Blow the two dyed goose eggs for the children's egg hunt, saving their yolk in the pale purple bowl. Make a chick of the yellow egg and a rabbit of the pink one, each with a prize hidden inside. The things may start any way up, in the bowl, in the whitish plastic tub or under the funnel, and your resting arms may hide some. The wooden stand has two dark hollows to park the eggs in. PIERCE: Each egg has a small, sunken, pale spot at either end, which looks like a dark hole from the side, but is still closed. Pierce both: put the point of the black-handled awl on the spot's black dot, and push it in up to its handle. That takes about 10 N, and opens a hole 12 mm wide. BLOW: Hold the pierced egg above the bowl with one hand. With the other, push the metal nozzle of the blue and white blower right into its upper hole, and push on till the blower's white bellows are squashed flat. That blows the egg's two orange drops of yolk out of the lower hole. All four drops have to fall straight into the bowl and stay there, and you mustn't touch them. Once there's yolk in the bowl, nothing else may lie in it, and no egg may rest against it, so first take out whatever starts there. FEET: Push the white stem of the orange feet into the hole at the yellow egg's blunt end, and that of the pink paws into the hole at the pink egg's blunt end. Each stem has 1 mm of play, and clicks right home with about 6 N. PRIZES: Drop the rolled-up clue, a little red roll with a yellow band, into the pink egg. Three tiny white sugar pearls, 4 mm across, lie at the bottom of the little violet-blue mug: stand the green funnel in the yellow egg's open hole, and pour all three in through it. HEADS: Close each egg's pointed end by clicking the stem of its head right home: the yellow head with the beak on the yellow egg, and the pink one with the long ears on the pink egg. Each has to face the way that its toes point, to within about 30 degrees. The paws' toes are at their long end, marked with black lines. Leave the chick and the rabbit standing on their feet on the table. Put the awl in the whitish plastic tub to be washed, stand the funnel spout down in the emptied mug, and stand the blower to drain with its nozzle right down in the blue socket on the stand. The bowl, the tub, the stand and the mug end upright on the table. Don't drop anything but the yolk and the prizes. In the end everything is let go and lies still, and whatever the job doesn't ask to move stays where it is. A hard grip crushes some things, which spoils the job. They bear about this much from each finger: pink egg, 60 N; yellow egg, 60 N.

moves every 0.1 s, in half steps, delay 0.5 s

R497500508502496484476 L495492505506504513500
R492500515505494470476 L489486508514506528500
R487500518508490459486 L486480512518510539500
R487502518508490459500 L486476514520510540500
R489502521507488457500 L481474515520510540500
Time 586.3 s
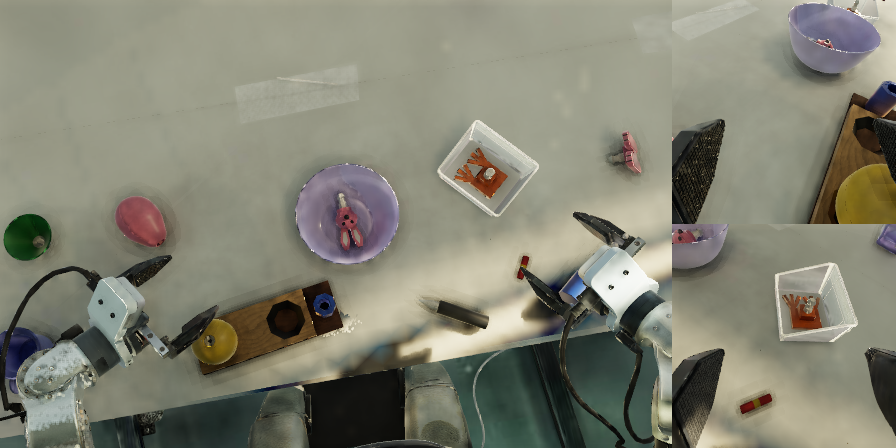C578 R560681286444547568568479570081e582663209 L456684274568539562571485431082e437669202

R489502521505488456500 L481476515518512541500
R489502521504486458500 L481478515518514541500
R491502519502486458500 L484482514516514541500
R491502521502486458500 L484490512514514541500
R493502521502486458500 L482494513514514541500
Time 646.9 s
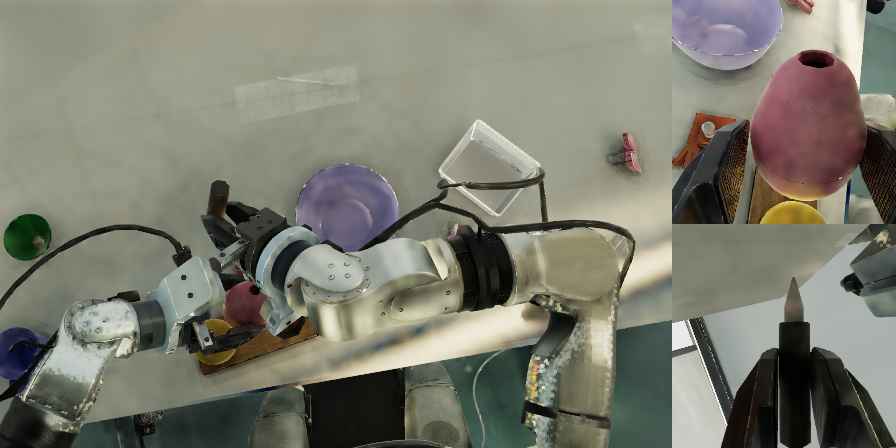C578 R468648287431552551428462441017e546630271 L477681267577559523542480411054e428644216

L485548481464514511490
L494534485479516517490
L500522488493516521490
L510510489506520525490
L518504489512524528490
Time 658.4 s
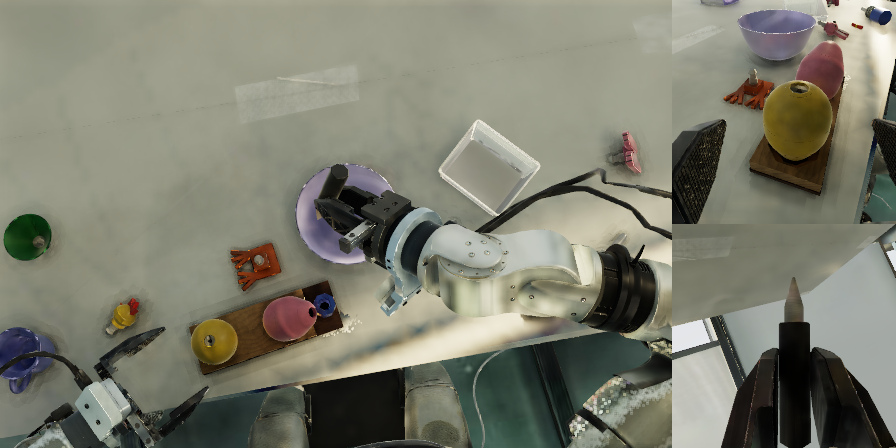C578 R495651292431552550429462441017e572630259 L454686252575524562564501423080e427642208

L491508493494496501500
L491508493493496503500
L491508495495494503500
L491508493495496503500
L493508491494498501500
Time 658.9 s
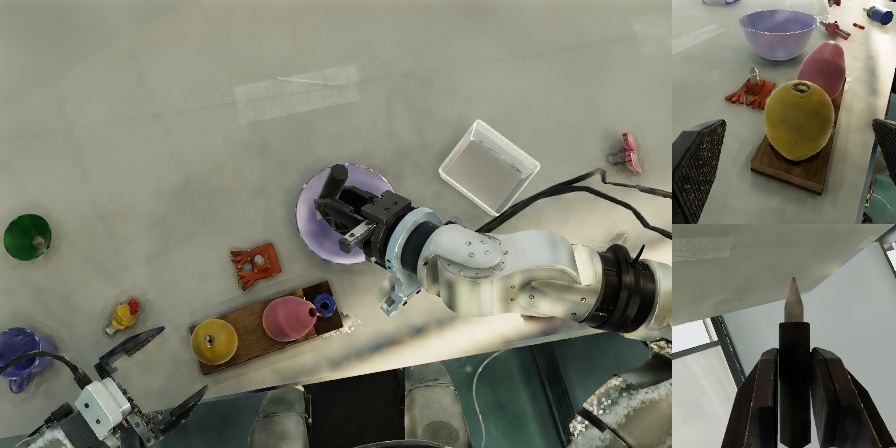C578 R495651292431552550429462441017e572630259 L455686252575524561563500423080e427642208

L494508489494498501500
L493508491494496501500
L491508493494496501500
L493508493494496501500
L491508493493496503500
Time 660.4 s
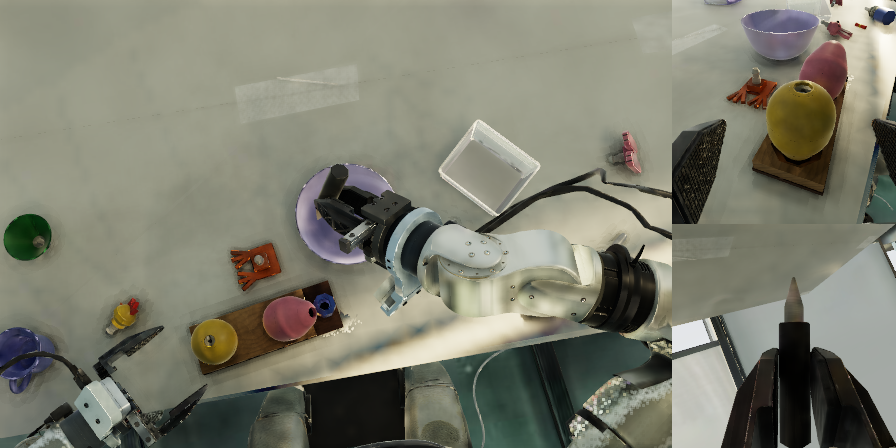C578 R495651292431552550429462441017e572630259 L455686252575524562563500423080e427642208

L491508493493496503500
L493508491493496503500
L491508493493496503500
L493510491493498503500
L493508491494498501500
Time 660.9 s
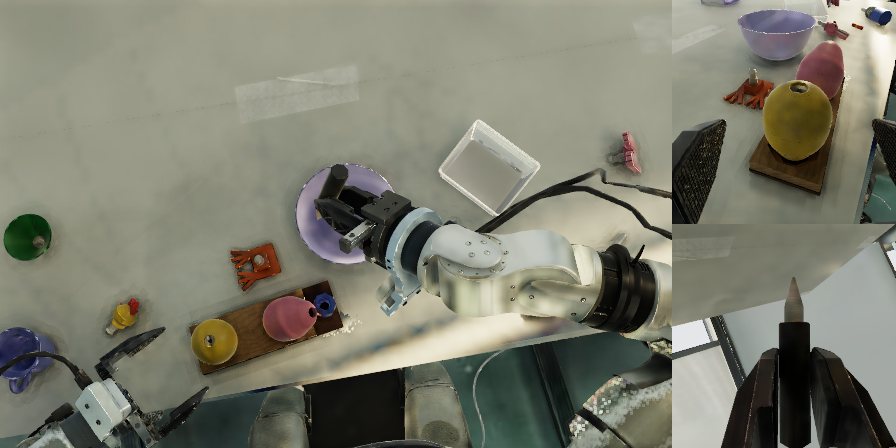C578 R495651292431552550429462441017e572630259 L455687252575524562563500423080e427642208

L493508491494498501500
L503526496496496501495
L512544502495494503495
L509538497495496505500
L508532499495496505500
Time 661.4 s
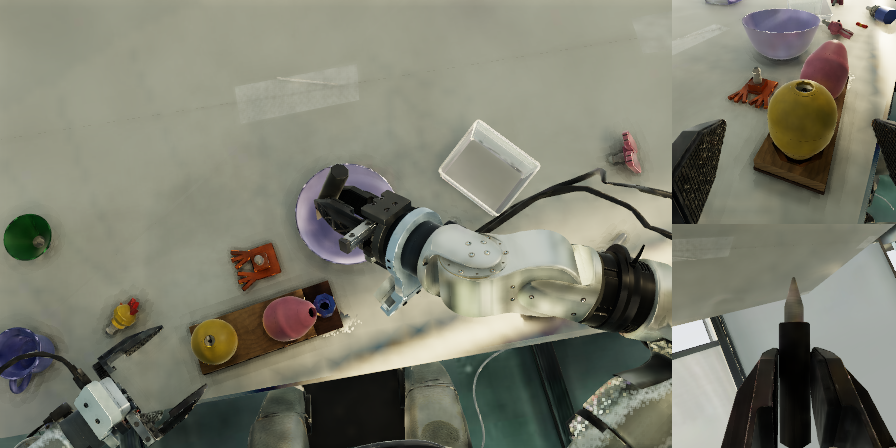C578 R495651292431552550429462441017e572630259 L454687252574524562564501423080e427642208

L512528504495496505500
L510524502493498503500
L510520502493498503500
L510518503494498501500
L512518504493498503500
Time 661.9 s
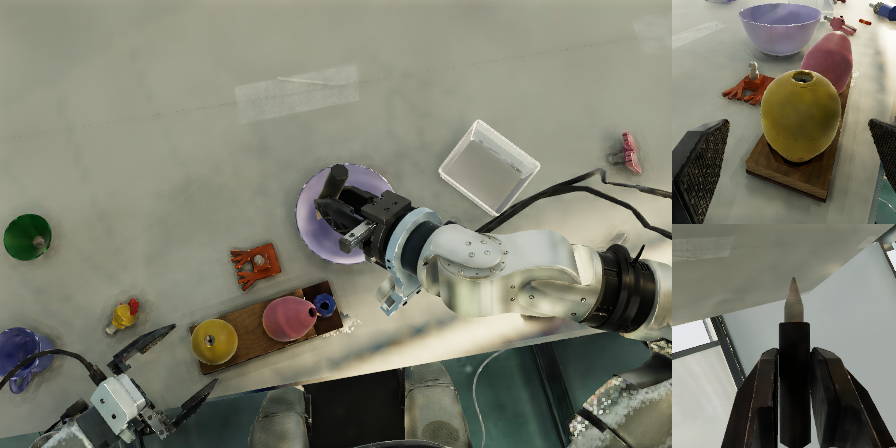C578 R495651292431552550429462441017e572630259 L457691254573524564565502424076e427646209

L506514499494498501500
L507512497
L506512501
L508512501
L508512501
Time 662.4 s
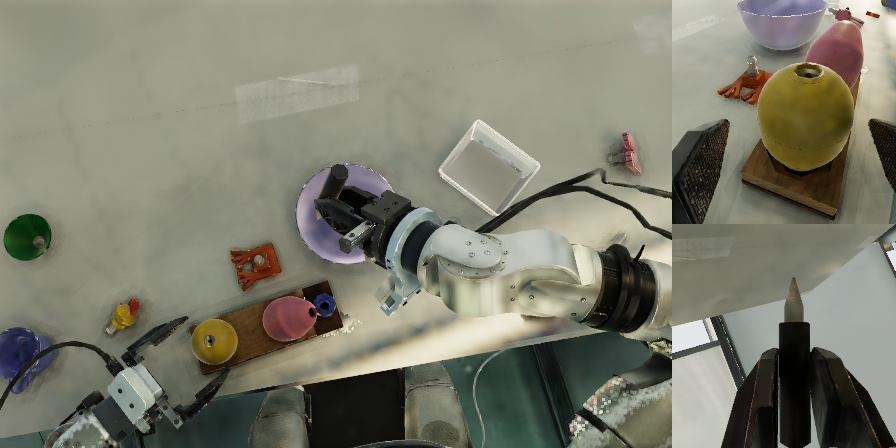C578 R495651292431552550429462441017e572630259 L460694257573525564566502425076e428648209

L506512499
L503510496
L499508494
L497508493496498501460
L497508493496498501460
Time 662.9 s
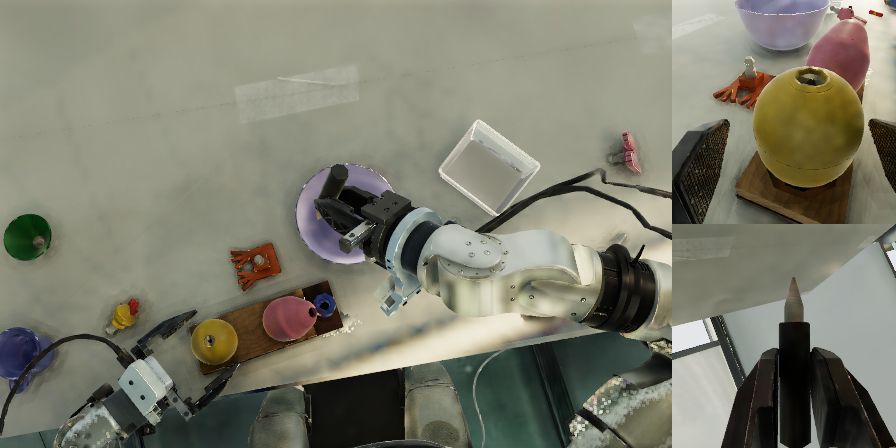C578 R495651292431552550429462441017e572630259 L462695259573525564566502425076e428649210

L497506493496498501460
L497508491496498501460
L497508491496498501460
L495508491496500501460
L495508491
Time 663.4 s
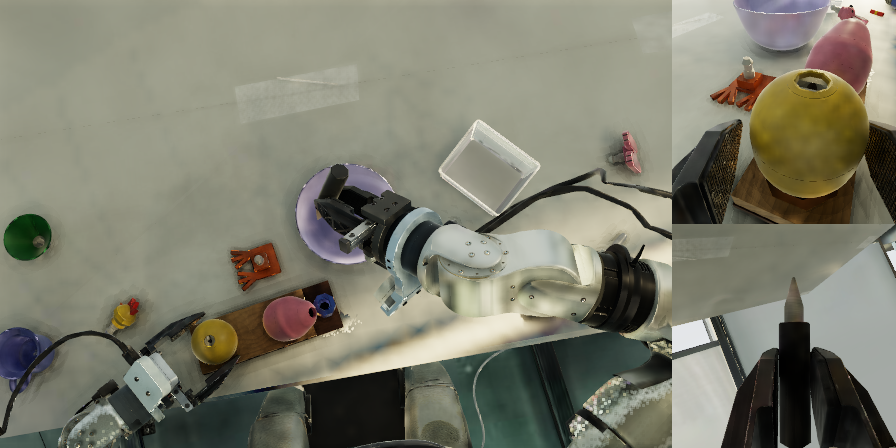C578 R495651292431552550429462441017e572630259 L463695259573525564566502425054e428649211

L495508493
L495508491
L495508493494498499490
L495508493
L495508493496496501490
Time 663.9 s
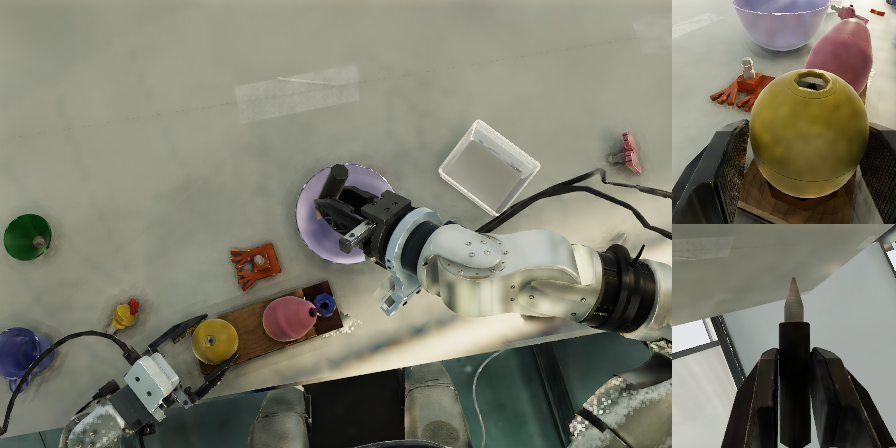C578 R495651292431552550429462441017e572630259 L463695259573525564565503424054e428649211

L493508495496496501490
L495508493496496501490
L495508491
L495508491
L495508493
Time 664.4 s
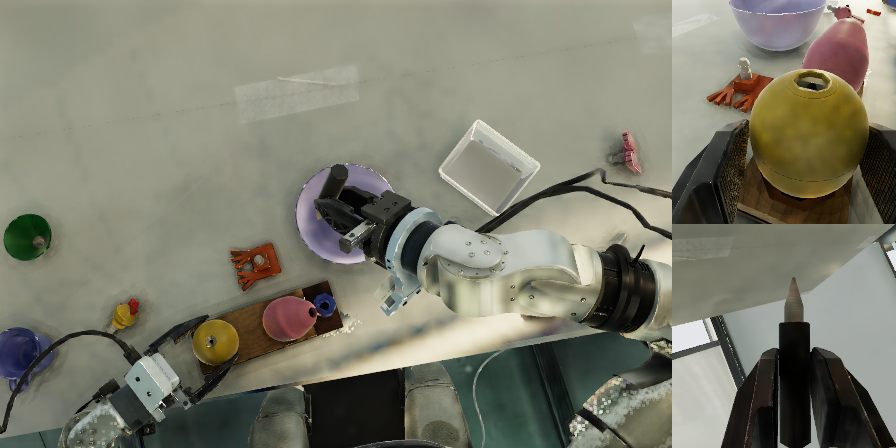C578 R495651292431552550429462441017e572630259 L464695259573525563565502424054e428649211

L495508493
L495508493494498501490
L495508491
L495508491
L495508493
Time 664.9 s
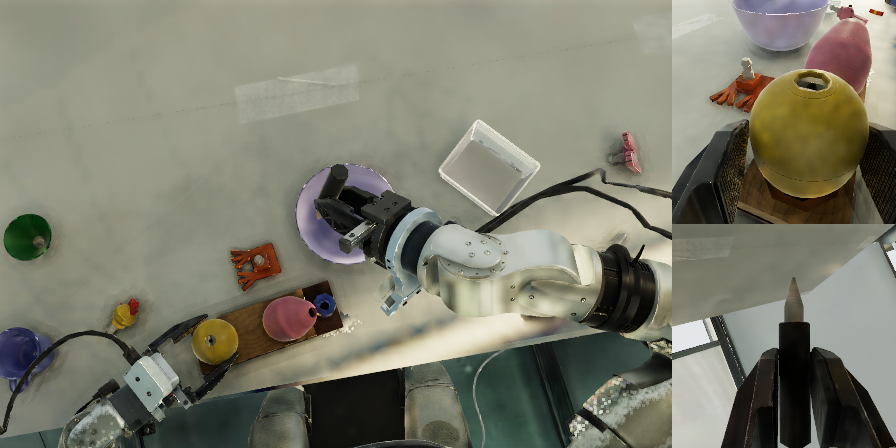C578 R495651292431552550429462441017e571630260 L463695259573525564565502424054e428648211

L495508493
L495508491
L495508491
L493506491
L493506491
L493508493
L495508491
L495508491
L495508491
L495508493
L493506493
L493506493
L495508491
R471504493492492497490 L495490493494498501490
R441508489485482494490 L495472495492498501490
R443508491483482493490 L497468495492498499490
R448510496483484491490 L499470504486496496490
R438510493483482491490 L497474510480494497490
R442508493485482494490 L497478510480494499490
R444508496483484495490 L496484512472494498490
R436508492483480495490 L498486514466494497490
R445504492486482496490 L496490514470492497490
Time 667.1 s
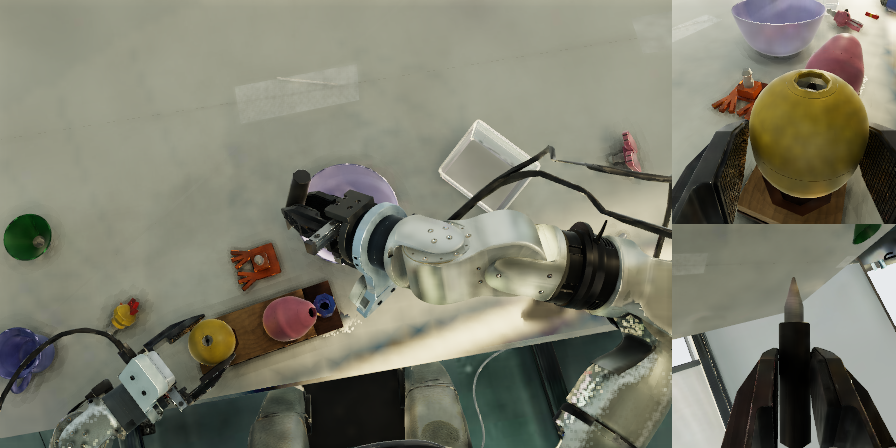C578 R486652290428558538434460437017e563629265 L463690259573528562565500424054e427642210

R456508495488486496490 L498492512466492497490
R459510492488486498490 L496492514466492499490
R459508490490486498490 L494490515468494499490
R477510494494492499490 L496492512468494497490
R487512492 L494492511470492497490
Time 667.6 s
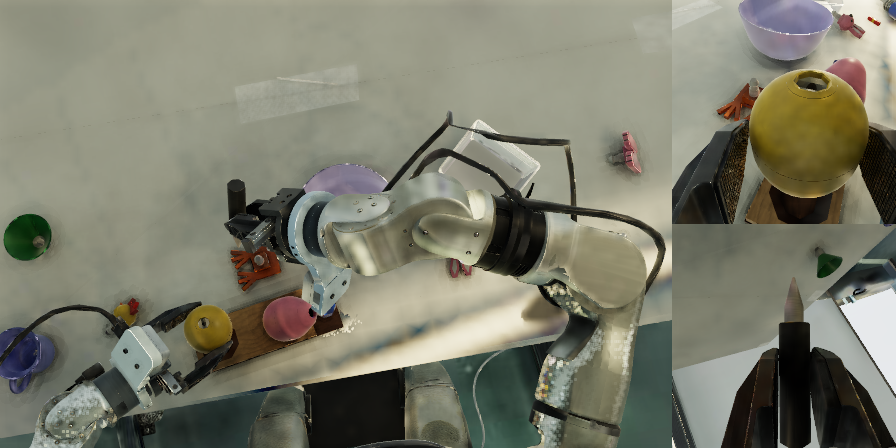C578 R470655286426565518443454432017e549628270 L463685263572539557566487426054e428634210

R490512486 L494492511472492498490
R490512486500498500490 L495494509476494498490
R493504491 L495492509478494499490
R497500495 L496492512478494499490
L496490514478494499490
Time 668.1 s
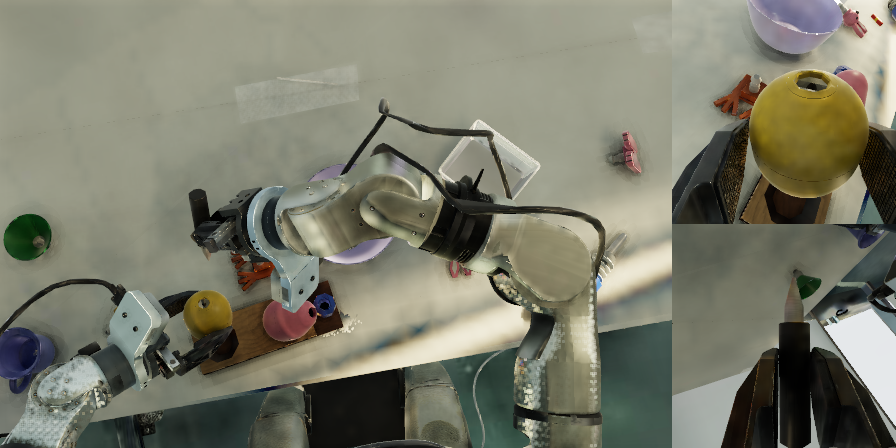C578 R463658284426567507448450431017e540628271 L463683266571550549567472432054e429629210

L496490514478494499490
L495492509482494499490
L493494505490494498490
L496496501496496497490
L497496504
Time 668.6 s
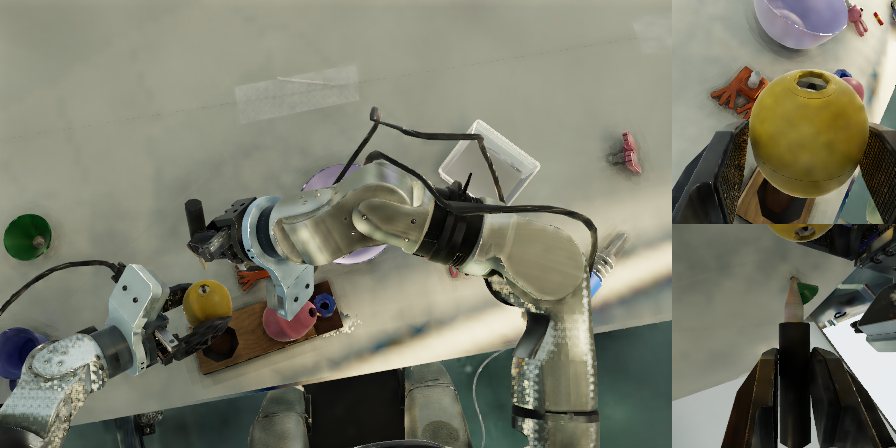C578 R462660282426567506448449431017e539630271 L464681268570558541568462438054e429629211

L495496503
L495496503
L496496501
L495496503
L495496503
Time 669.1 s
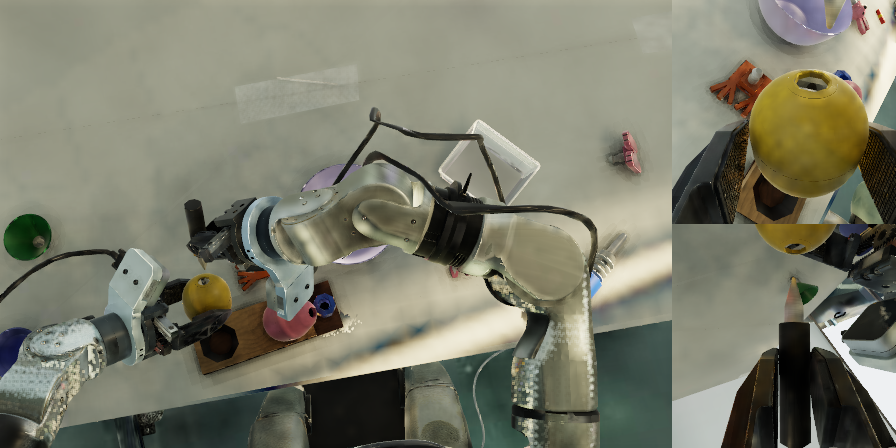C578 R462660282426567506449449431017e539630271 L463680269570561538569457441054e429629212

L495496503
L498496502
L498496502
L498496502
L495496503
L495496503
L498498502
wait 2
L498496502
L498496502
hold
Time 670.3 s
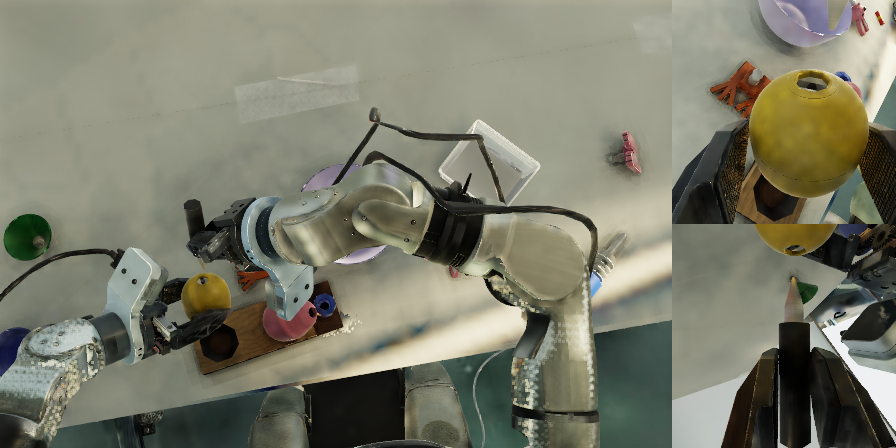C578 R462660282426567506449449431017e539630271 L463680269570561538569457442054e429629212

hold
hold
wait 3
R496504499498498498490
R492508497495496495490
R494508497495496495490
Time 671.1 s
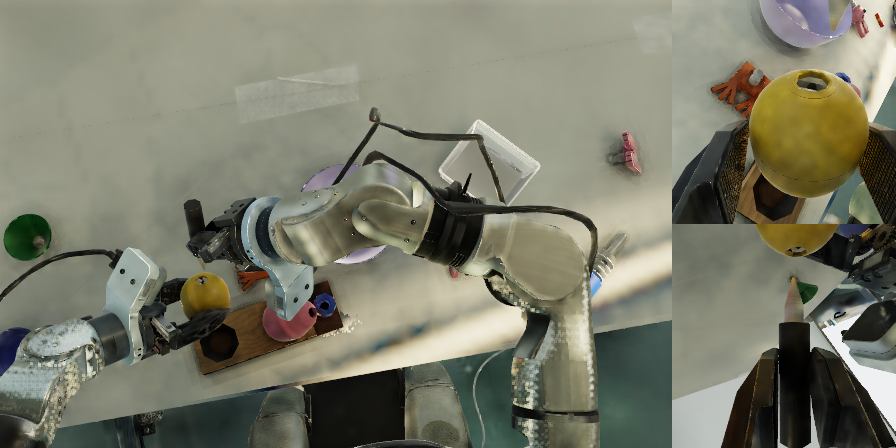C578 R462660282426567506449449431017e539629271 L463680269570561538569457442054e429629212

R498510498
R497512493
R497510491
R499508494
R500506498
R502506500
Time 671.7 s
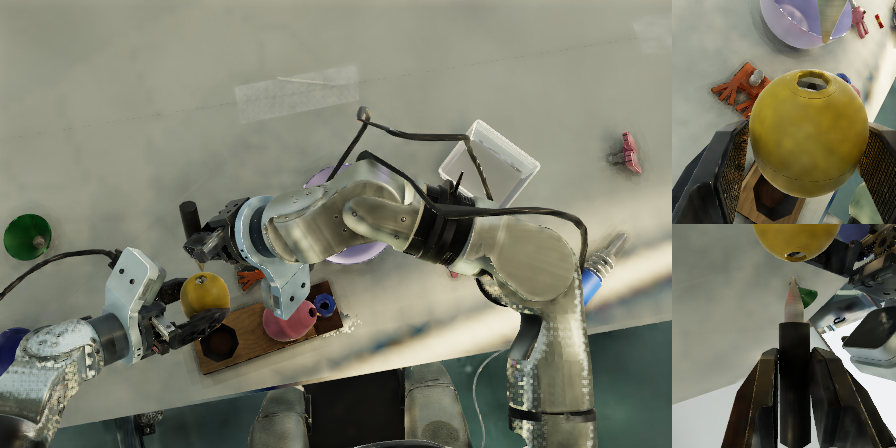C578 R461661282427569504449450430017e537629271 L463680269570560539569457442054e429629212

R502506500
R500506498
R500506500
R500506500
R500506498
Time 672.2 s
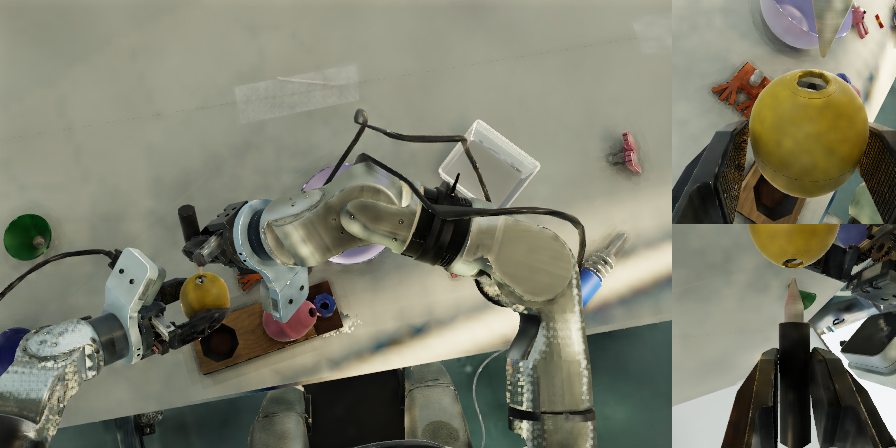C578 R461662281427569503449450430017e537630271 L463680269570560539569457442054e429629212

R502506498
R502504498
R502504500
R502504500
R502504500
R502504500
R502504500
R502504500
R502504500
R502504500
R502504500
R502504500
R502504500
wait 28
R500498498
hold
hold
hold
hold
hold
hold
hold
hold
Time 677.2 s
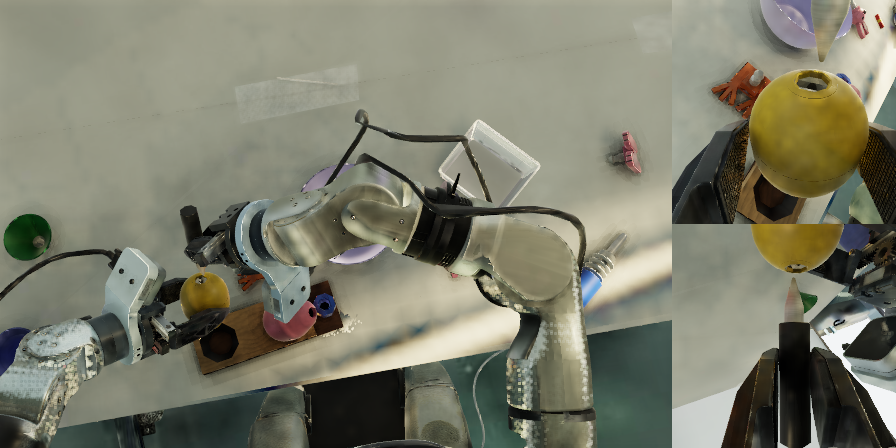C578 R461662281428569503449449430017e537630271 L463680269570560539569457442054e429629212

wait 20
R496504499
R492508497
R492508497
R496508499
R500508500
R500508500
R500508500
R500508502
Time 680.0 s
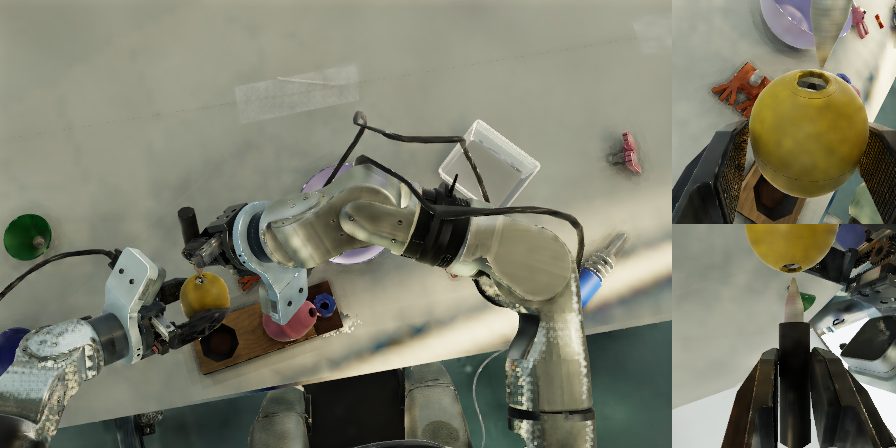C578 R460662280427568503449449431017e537630271 L463680269570560539569457442054e429629212

R502508502
R502508502
R502508500
R502508500
R502508500
R502508500
R502508502
R502506500
R500504498
R500504500
R500504500
R500504500
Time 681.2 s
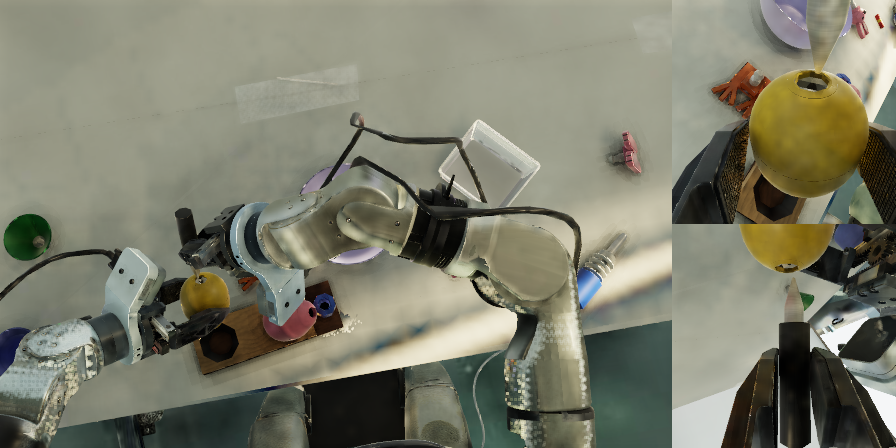C578 R460662280427568503449449431017e537630271 L463680269570560539569457442054e429629212

R500504500
R500504500
R500504498
R500504498
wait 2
R500504498
R502506498
R502506498
R501508496
R501508496
R501508496
R501512494500500498490
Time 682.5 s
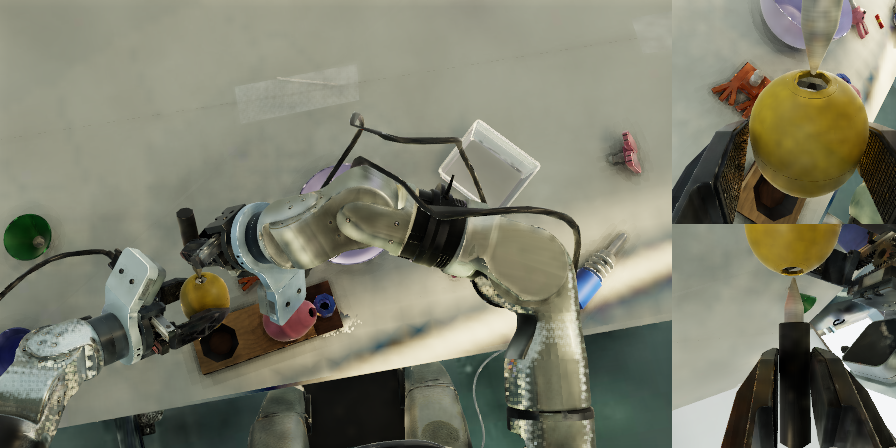C578 R460663280427569503449449431017e537631271 L463680269570560539569457442054e429629212

R502514490
R502520484
R501526478
R502530474497496495490 L501494504
R503532470497494493490 L503492507
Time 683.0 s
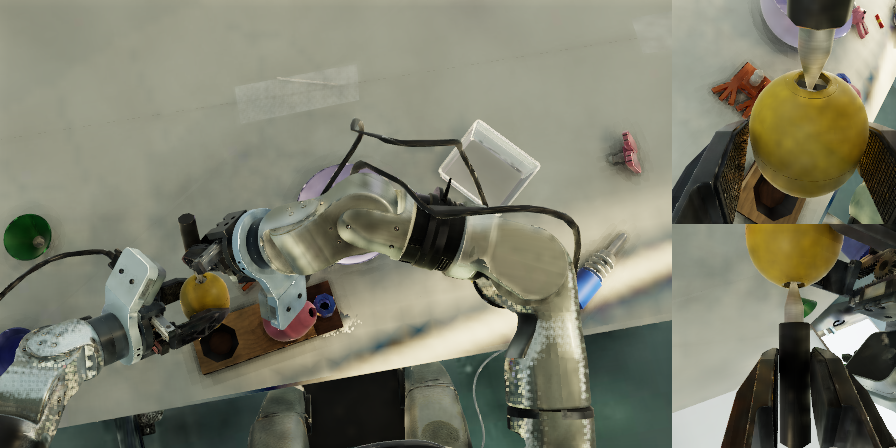C578 R460665279427569503449449431017e537632271 L463680269570561538569457443054e429629212

R503530470495490493490 L502488512506500499490
R504526472495490493490 L504482515508500499490
R504524474495490493490 L504478517510500498490
R504524474495492491490 L505478517510500498490
R506526473495490491490 L505476519513500496490
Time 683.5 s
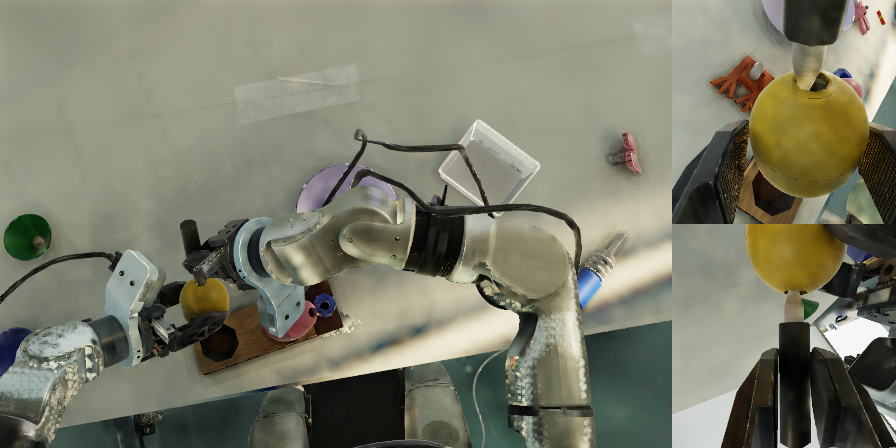C578 R459668278427568504448449432017e538634271 L463681269569561538570456444054e429629212

R507530471495490491490 L507472521515500496490
R507530469495488491490 L507470523515500496490
R508530471495488491490 L507470521515500496490
R509530469494488489490 L507470519513500494490
R509530469494488489490 L509470520513502494490
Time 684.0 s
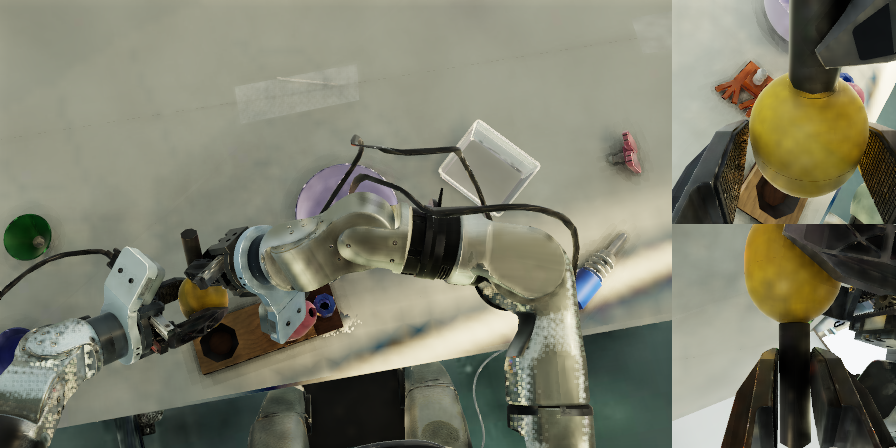C578 R459669277427569503448448432017e538635271 L462680270569561539570457443054e429629212

R509530469494488489490 L509470520513502494490
R509530469494488489490 L509470520513502494490
R509530469494488489490 L509472520513502494490
R509530469496488489490 L509472520513502494490
R509528467496488489490 L509470518513502494490
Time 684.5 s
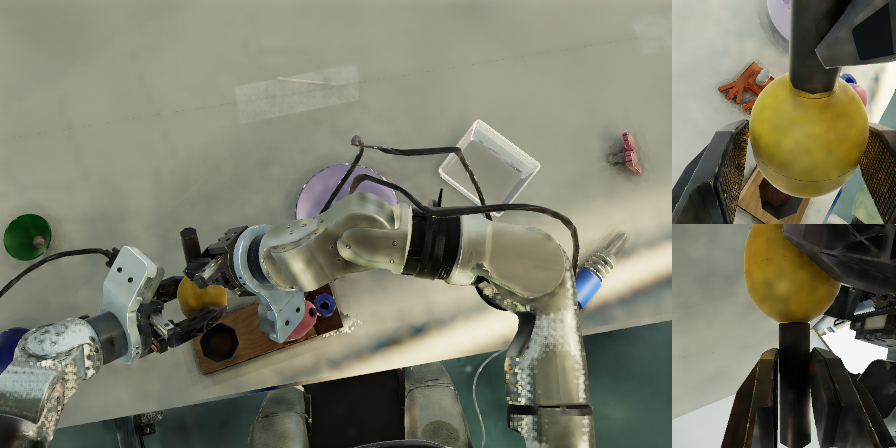C578 R459669277427568503449448432017e538635271 L462680270568562540571458444054e429629212

R510520477497492491490 L508478511511502496490
R508512485499496494490 L507486505507502497490
R507506493499498496490 L506494499502502498490
R504498501500500500490 L505502495498502498490
R503488507 L504514486
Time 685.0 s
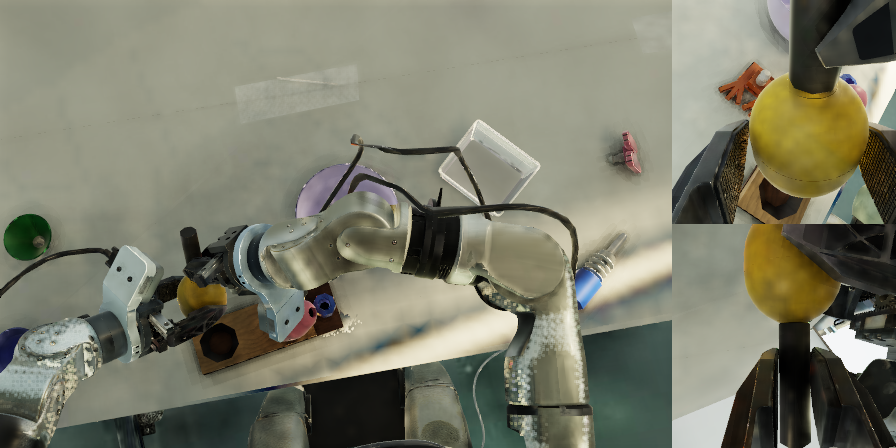C578 R459669277427568503449448432017e538635271 L462680270568561539571457444054e429629212

R502478514 L503524478
R501470520 L500536472
R499462530 L497546465491498503490
R507460519 L497532477493500503490
R512460512 L498518486
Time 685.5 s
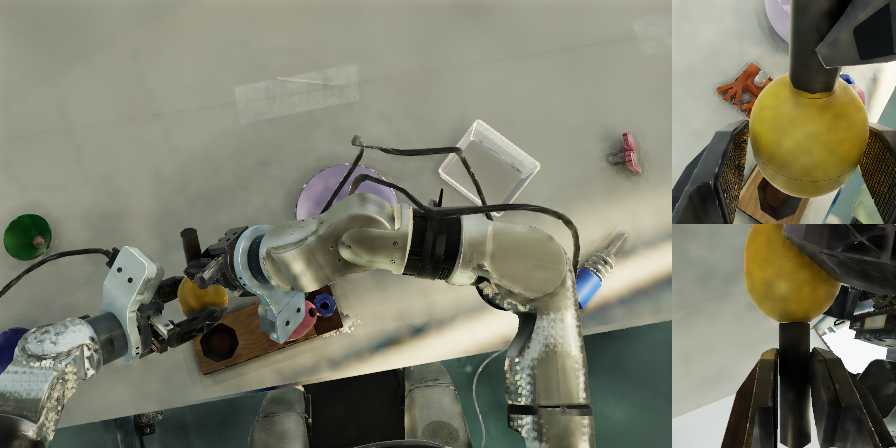C578 R460669276427569503449449431017e538634271 L463680270570560540570457442054e429629212

R510472503 L498514490524524518490
R504482501 L498512490551546534490
R500490498 L500512490570564545490
R498490500 L502510490574568548490
R498490498 L499510492576568548490
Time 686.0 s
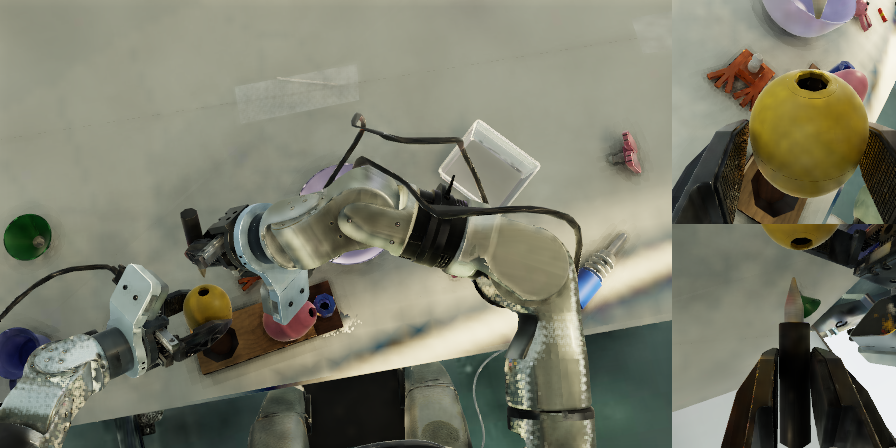C578 R461663281428570503448450431017e537630271 L463684267570559540569457442054e428630211

R498490498 L499510492576568548490
R498490498 L499510492576568548490
R498492500 L497510493576568548490
R498492500 L497510491576568548490
R498494500 L497510493576568546490
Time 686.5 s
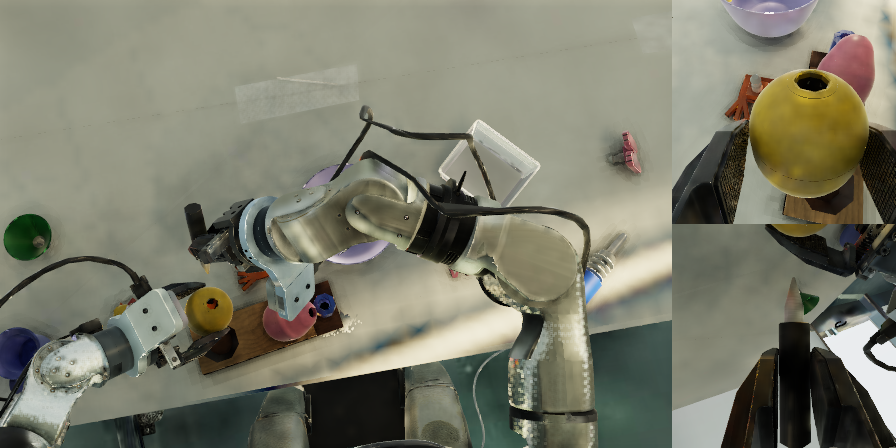C578 R462662281428570503448450431017e538629271 L463684266570559540541513410054e428631212

R507504505490512502490 L497508495576568546490
R514514512479526505490 L496508497576566546490
R520524515471534506490 L494508499578566546490
R520524515471534508490 L496506499580566547490
R520522515471534508490 L496504501582568547490
